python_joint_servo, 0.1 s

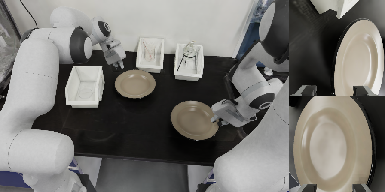R joints 18 7 -33 -157 54 127 -28, 307 -311 86, -11 65 -75, 12 -74 -66, 40. L joints -2 56 -1 -70 -29 95 97, 644 178 83, -46 -47 -75, -52 -54 66, 40. Camera -212 -21 811, 66 4 -75, 7 -100 1
right.servo_j([0.317, 0.119, -0.580, -2.745, 0.937, 2.219, -0.480])
right.gripper.move(0.040)
left.servo_j([-0.026, 0.971, -0.022, -1.227, -0.499, 1.656, 1.695])
left.gripper.move(0.040)

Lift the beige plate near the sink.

right.servo_j([0.306, 0.146, -0.586, -2.710, 0.927, 2.196, -0.481])
left.servo_j([-0.032, 0.961, -0.021, -1.253, -0.499, 1.673, 1.696])
